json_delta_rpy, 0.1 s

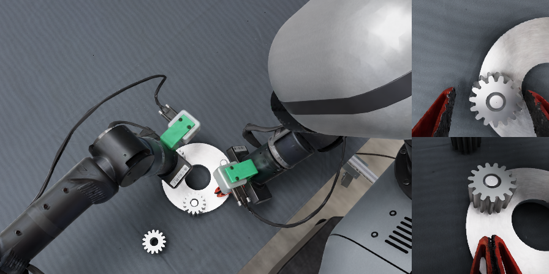R 207 67 20, 24 73 -64, 95 -32 0, 0. L 316 91 31, 2 -33 -94, -100 -7 0, 62. Camera 122 193 805, 22 -22 -95, -70 -71 0

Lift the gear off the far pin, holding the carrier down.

{"right": {"position": {"x": 0.5, "y": 0.3, "z": -0.2}}, "left": {"grip": 0.65}}
